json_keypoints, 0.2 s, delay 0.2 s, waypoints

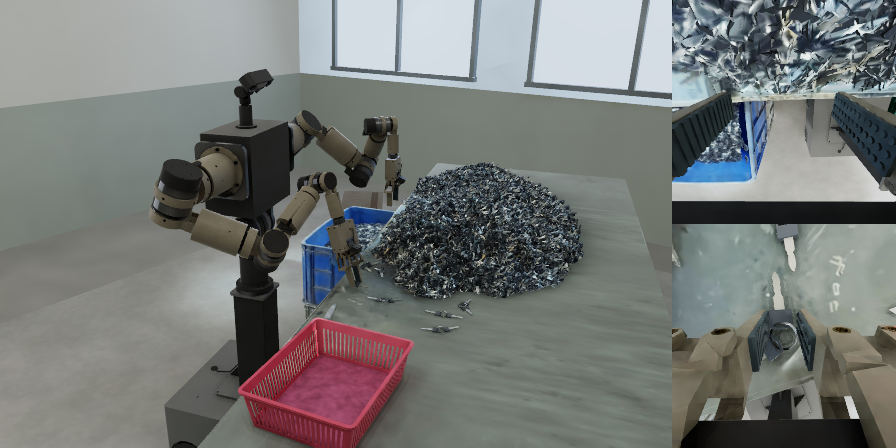R 437 -174 38, 30 -7 -95, -33 -94 -3, 23. L 389 445 87, 3 -2 -100, -3 -100 2, 76. Camera 941 -1742 820, -32 88 -34, 94 34 0
{"right": {"points": [400.9, -165.3, 151.9, 444.4, -153.5, 38.6, 430.0, -194.3, 37.1]}, "left": {"points": [385.8, 447.3, 207.4, 388.3, 397.3, 88.3, 390.7, 492.9, 86.6]}}

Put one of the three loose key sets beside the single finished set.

{"right": {"points": [405.6, -169.6, 162.7, 445.3, -167.7, 48.9, 438.2, -187.6, 48.1]}}
